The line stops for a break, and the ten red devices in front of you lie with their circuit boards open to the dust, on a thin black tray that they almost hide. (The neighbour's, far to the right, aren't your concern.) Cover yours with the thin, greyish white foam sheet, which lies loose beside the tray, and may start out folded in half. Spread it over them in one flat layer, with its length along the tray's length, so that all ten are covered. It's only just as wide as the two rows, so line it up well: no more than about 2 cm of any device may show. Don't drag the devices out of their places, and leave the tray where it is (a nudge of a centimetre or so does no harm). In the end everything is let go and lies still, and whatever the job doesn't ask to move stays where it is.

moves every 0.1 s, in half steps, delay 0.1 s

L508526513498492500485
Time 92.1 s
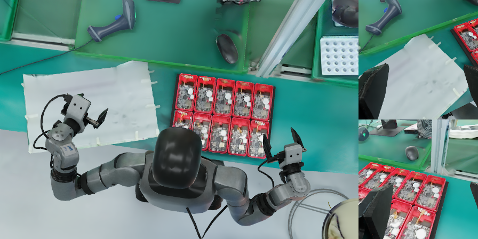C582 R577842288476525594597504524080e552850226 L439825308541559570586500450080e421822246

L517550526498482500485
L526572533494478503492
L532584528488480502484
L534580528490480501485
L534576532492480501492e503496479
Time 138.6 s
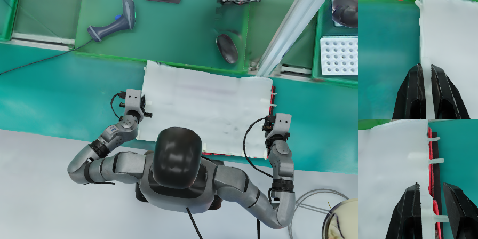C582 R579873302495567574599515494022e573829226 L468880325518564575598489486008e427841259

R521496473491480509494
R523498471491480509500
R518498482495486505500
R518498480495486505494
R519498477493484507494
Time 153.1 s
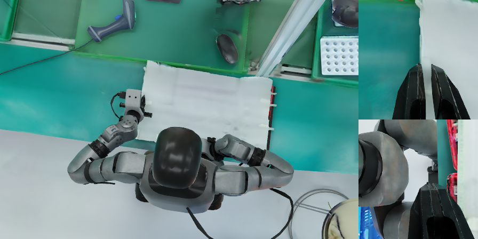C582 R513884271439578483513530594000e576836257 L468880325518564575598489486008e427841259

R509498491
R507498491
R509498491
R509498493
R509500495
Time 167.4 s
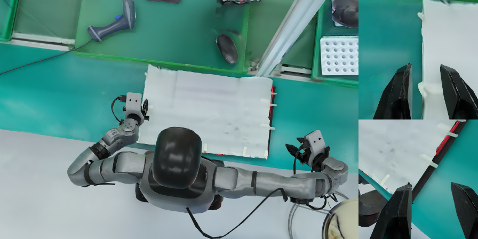C582 R591858282448565555584528547042e581797247 L467879322516564575599491487031e426839257

R498500500500500502510 L492472499499500496509
R498500500500500502506 L488468500501500496505
L488466502501500494500
L488464502501500494500
L492468503503500494500
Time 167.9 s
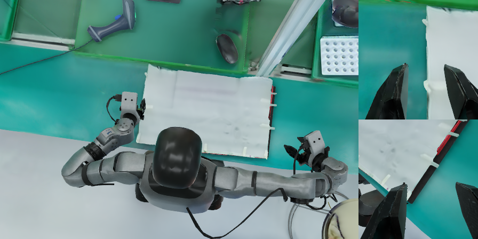C582 R591858282447565555584528547050e581798247 L464874321516565574599490487037e423834256

R500500500500500500511 L490470503503500494517
R502500502500500500511 L486470502503500494516
R502500502500500500506 L482468502503502492509
L482466504505502491500
L481464506505500491500
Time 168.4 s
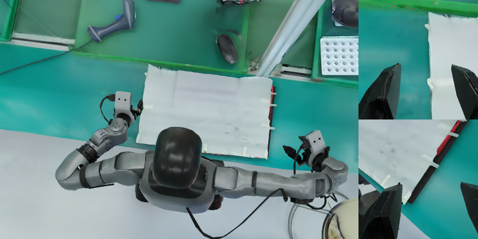C582 R591858282447565555584528547060e581798247 L460869320520564574598485486054e421826253

L481464506505500493500
L480466504505500493500
L487474506503502496500
R500500498500500500510 L487476506503500496516
R500500498500500500510 L486480504503500496516
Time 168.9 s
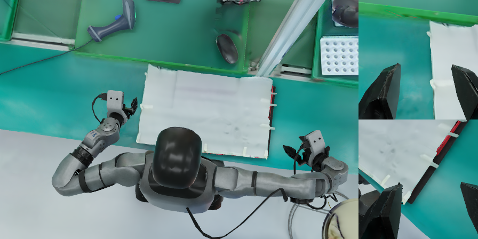C582 R591858282447565555584528547064e581798247 L458863320524562575597482484061e421822249

R500500498500500500506 L482482502501498496509
L482482502
L482484502502498498500
L484486502
L484486504501498496500
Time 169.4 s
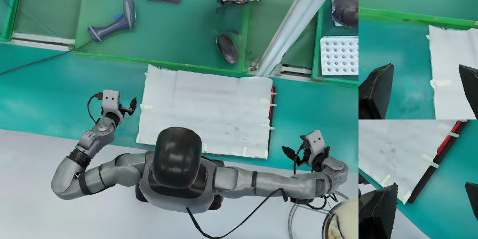C582 R591858282447565555584528547070e581798247 L456860320526561575597480483069e421820247

L484488502
L484490502
L484490502
L484490502502496498500
L484490502
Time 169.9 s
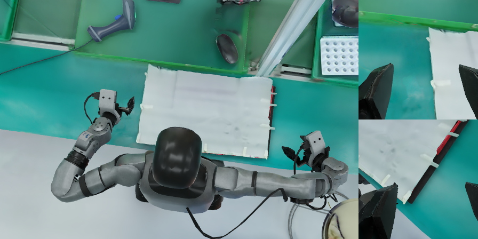C582 R591858282447565555584528547070e581798247 L454858320527560575596478483069e421819245

L484492502499498496500
L484492502
L482490502
L484490502502496498500
L484490502
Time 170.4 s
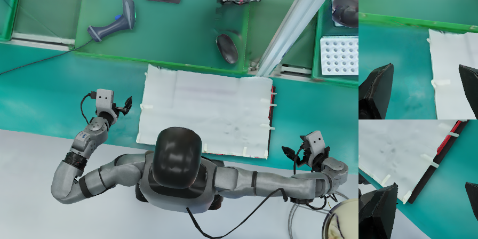C582 R591858282447565555584528547070e581798247 L453856319529560575596477482069e421818244

L486492502
L488496502
L490498501
L490500501
L490500501
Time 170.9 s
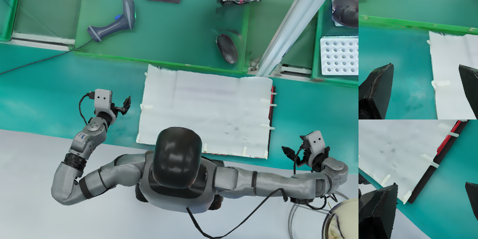C582 R591858282447565555584528547070e581798247 L452855319529559575596477482069e421818243

L490500503
L492500503
L496500501
hold
hold
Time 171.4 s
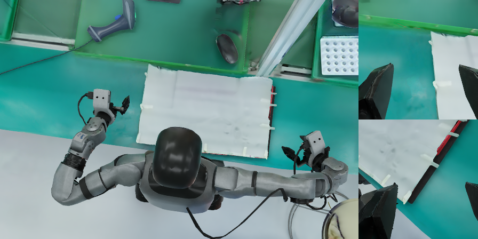C582 R591858282447565555584528547070e581798247 L451855320528559576596476484069e422818243

hold
hold
hold
hold
hold
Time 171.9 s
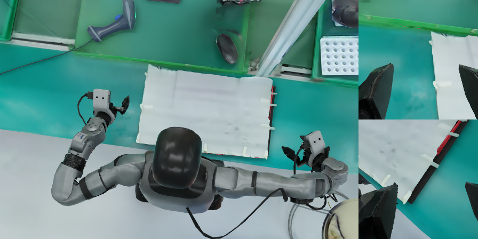C582 R591858282447565555584528547070e581798247 L451855320528559576596476484069e422818243

hold
hold
hold
hold
hold
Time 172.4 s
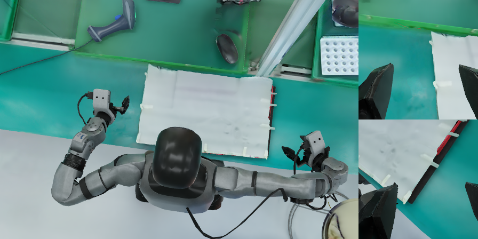C582 R591858282447565555584528547070e581798247 L451855320528559576596476484069e422818243

done
